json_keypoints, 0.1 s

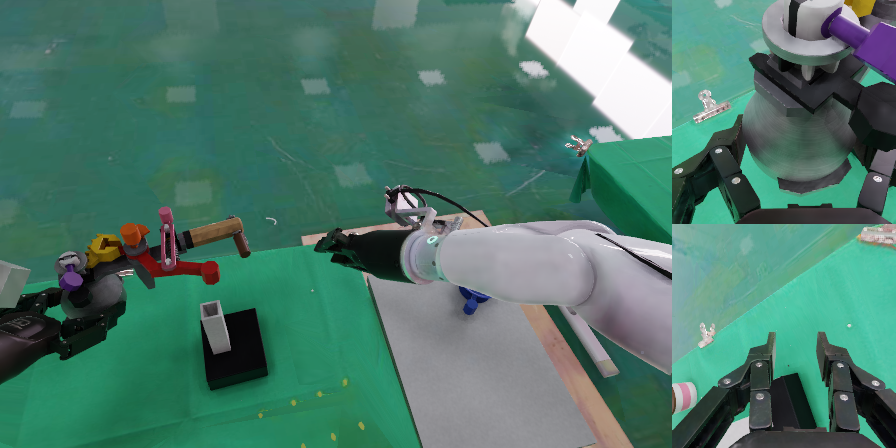R 645 -168 181, 62 36 -70, -28 -73 -62, 34. L 592 190 207, 72 -43 -54, -50 -86 3, 80. Camera 220 -48 763, 63 -19 -75, -20 -98 7
{"right": {"points": [570.1, -211.0, 264.1, 652.4, -148.4, 197.4, 637.5, -188.1, 163.7]}, "left": {"points": [506.1, 242.2, 272.1, 567.2, 146.9, 208.2, 617.5, 233.2, 205.7]}}

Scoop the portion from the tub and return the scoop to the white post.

{"right": {"points": [570.2, -211.0, 264.0, 652.4, -148.5, 197.2, 637.6, -188.0, 163.7]}, "left": {"points": [500.8, 217.8, 270.3, 559.7, 124.1, 207.1, 608.1, 195.5, 205.1]}}
